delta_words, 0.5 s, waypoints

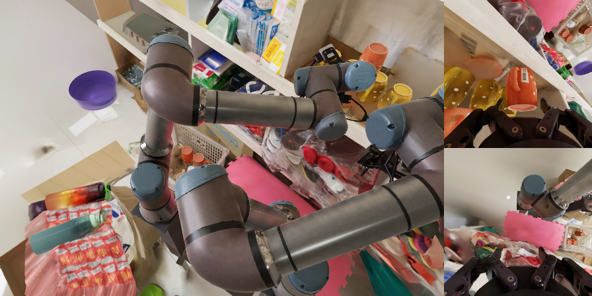R 420 646 339, -1 100 0, -88 0 48, 88. L 370 664 773, 6 64 77, -100 -1 8, 88. Camera 1723, 0 82 57, 100 0 0

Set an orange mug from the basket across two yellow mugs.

R right 0 L right 0 tipaway 0 close 42
